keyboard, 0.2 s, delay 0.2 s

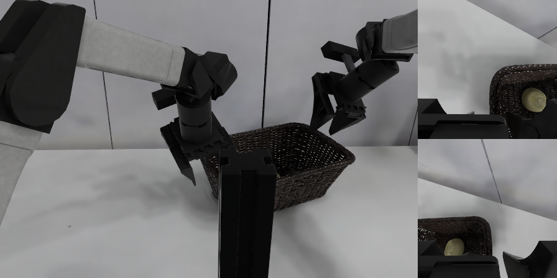R 255 353 789, -49 73 47, 85 29 44, 59. L -1 391 658, 2 86 50, 90 -24 37, 59. Camera 472, 0 43 90, 100 0 0

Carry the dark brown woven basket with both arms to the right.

R> d4 r15 w2 L> a3 r17 s1 x1
